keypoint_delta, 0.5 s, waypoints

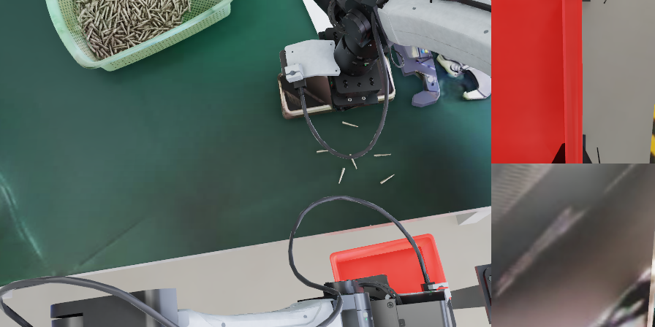R 34 816 355, -23 97 -1, -14 -2 99, 74. L 78 835 14, 23 97 11, 18 7 -98, 3. Camera 839, -13 95 27, 99 13 0

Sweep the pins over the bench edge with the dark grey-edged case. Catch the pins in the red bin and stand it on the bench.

R500500500498500515502500485 L490567507493501517495499508
